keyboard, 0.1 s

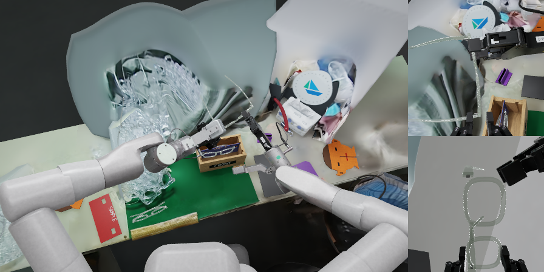R 138 832 483, -55 -28 79, -28 -83 -48, 46. L 39 854 436, 65 49 58, 48 33 -81, 18. Camera 1133, -1 90 44, 100 1 0

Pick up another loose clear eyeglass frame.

R> x45 L> a1 s1
